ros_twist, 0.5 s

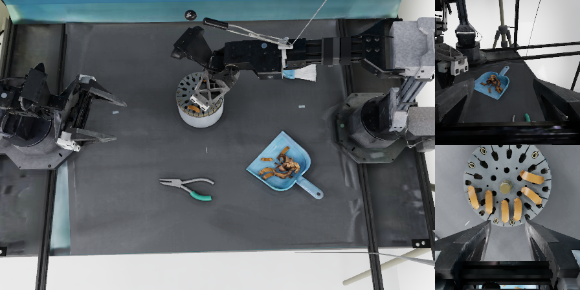R 66 -14 160, 11 21 -97, 80 -60 -4, 38. L -61 186 296, -21 -98 -3, -98 21 1, 67. Camera -319 -11 993, 28 -2 -96, -2 -100 1

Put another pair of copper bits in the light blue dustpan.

right_twist: {linear: {x: 0.002, y: -0.002, z: -0.053}, angular: {x: 0.00, y: -0.02, z: -0.02}}
right_gripper: {position: 0.039}
left_twist: {linear: {x: 0.000, y: 0.000, z: 0.000}, angular: {x: 0.00, y: 0.00, z: 0.00}}
left_gripper: {position: 0.067}
